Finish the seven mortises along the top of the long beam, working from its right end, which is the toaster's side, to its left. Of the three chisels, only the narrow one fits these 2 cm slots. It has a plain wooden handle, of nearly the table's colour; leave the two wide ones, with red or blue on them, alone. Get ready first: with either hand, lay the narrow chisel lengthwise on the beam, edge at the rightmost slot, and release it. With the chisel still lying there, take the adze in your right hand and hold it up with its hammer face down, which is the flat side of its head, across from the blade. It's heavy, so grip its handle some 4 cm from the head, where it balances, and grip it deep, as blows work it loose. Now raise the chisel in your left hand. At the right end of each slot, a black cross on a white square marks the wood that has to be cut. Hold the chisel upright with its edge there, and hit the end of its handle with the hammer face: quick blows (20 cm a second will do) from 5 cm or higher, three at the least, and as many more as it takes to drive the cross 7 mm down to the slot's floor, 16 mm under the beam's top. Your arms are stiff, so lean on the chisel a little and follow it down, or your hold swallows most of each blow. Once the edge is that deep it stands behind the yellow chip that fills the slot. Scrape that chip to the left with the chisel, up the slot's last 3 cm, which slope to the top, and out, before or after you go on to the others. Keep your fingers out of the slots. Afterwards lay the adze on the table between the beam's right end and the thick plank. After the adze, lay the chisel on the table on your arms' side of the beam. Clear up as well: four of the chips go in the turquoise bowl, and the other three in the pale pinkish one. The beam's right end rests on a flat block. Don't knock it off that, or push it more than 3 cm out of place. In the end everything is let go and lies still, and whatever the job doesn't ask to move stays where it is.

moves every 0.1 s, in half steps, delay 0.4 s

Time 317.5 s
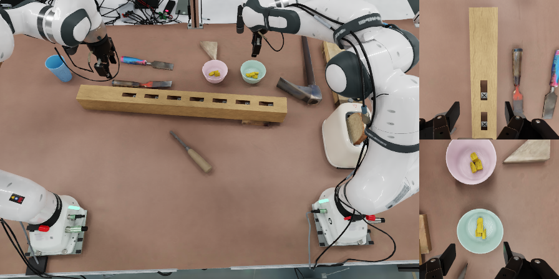C565 R548728464498600501508499600071e595626359 L405712421501600500508500600069e366601316

R518498487498502495500
R518496487
R517496488
R513496488
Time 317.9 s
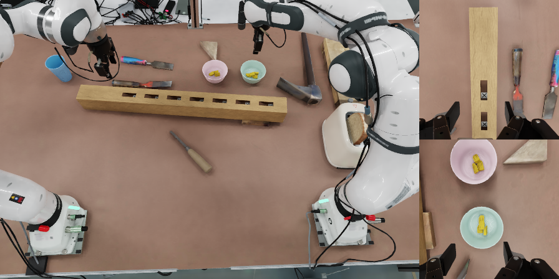C565 R548724464497600501508499600071e596625357 L405712421501600500508500600069e366601316

R510496489
R505496491
R502496492
R502498496
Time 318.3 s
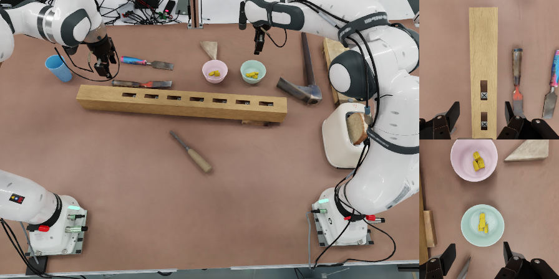C565 R550724463498600500509500600071e596624357 L405712421501600500508500600069e366601316

hold
R503502504
R502502505
R501502507
